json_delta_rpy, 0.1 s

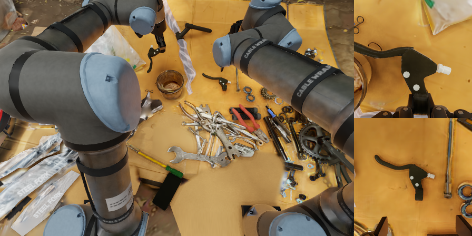R 590 -207 150, 2 4 -100, -2 -100 -4, 87. L 724 105 143, 9 -5 -99, 95 31 7, 19. Camera 79 0 768, 42 3 -91, 3 -100 -2

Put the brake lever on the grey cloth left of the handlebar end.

{"left": {"position": {"x": 13.3, "y": -4.6, "z": -19.7}, "rotation": {"roll": -1.1, "pitch": 0.7, "yaw": 1.2}, "grip": 0.00}}
